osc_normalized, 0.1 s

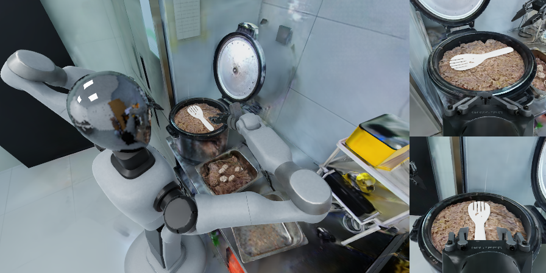R 488 90 374, 24 85 -47, 96 -27 0, 56. L 349 373 349, 62 -49 -61, -63 -78 -1, 0. Camera -105 -402 1019, 50 47 -73, 68 -73 0

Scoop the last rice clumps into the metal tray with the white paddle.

[0.000, -0.005, 0.005, 0.000, 0.000, 0.000, -0.09, -0.001, 0.004, 0.004, 0.000, 0.000, 0.000, 1.00]
